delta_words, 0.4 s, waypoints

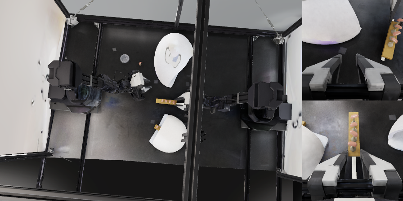R 115 1450 205, -80 60 9, 10 -2 99, 23. L -26 1421 295, 76 63 19, 25 -1 -97, 25. Camera 1488, -1 99 15, 100 1 0

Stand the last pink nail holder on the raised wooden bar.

R right 0 close 23 L left 67 down 19 away 110 ccw 29 open 1
